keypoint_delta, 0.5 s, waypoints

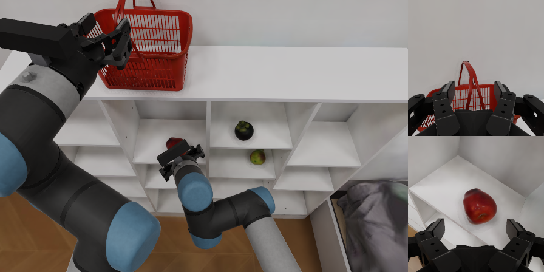R -81 752 412, -22 68 70, 84 -23 49, 85. L -167 269 401, 24 5 97, 97 0 -24, 56. Camera 971, 0 84 55, 100 0 0

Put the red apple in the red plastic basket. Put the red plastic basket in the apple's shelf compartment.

R498557567488501482475501502 L534504568444501522466501493
